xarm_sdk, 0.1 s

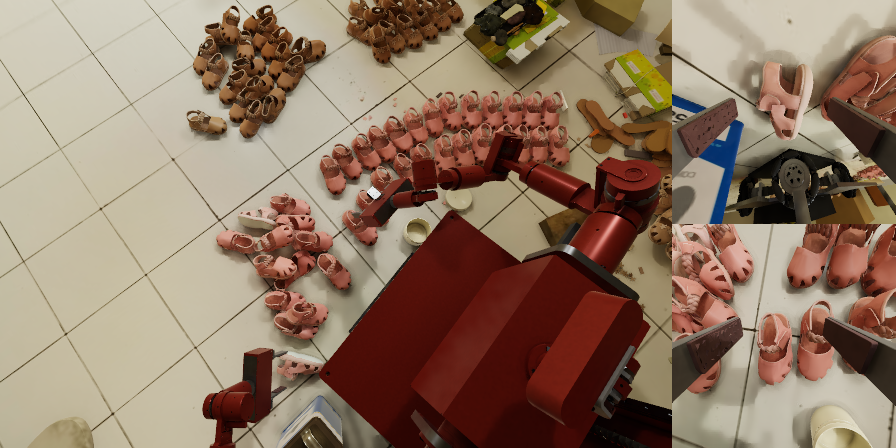R 439 -172 132, 46 12 -88, -2 -99 -14, 83. L 305 366 83, -19 -31 -93, 64 -76 12, 94. Camera 285 150 1192, 17 -20 -97, -76 -65 0
right.set_servo_cartesian([438.9, -171.9, 131.6, -170.9, -26.9, -5.1])
right.set_gripper_position(748)
left.set_servo_cartesian([304.7, 366.2, 83.3, 172.5, 20.2, 37.4])
left.set_gripper_position(848)

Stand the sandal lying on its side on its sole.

right.set_servo_cartesian([437.0, -170.3, 129.7, -170.9, -27.2, -5.1])
right.set_gripper_position(741)
left.set_servo_cartesian([300.0, 362.5, 71.4, 172.5, 20.3, 38.8])
left.set_gripper_position(791)
